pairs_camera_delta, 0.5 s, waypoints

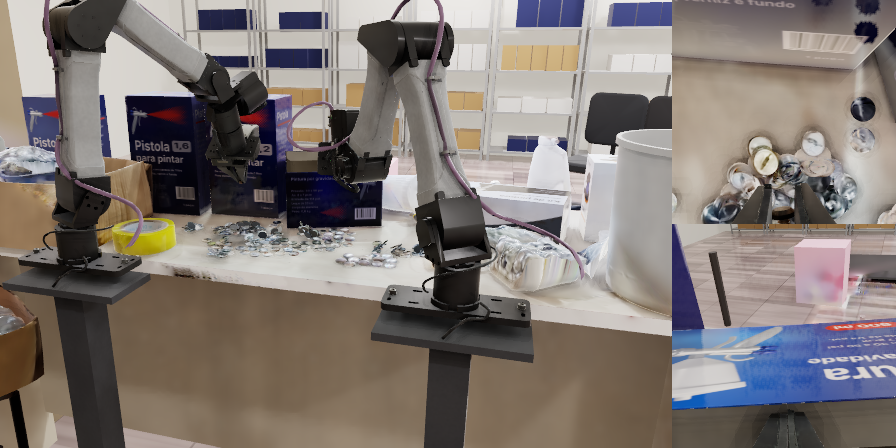R 7 -146 1229, -8 -19 98, 100 3 9, 0. L -206 -102 1236, 8 67 74, 99 6 -15, 8. Camera 392, 0 -95 -30

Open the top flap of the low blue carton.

R: position x=+2 y=-7 z=+0 rotation rx=+1.1 ry=-0.3 rz=+1.0 | L: position x=+0 y=+0 z=+0 rotation rx=+0.0 ry=+0.2 rz=+0.2 grip=-5
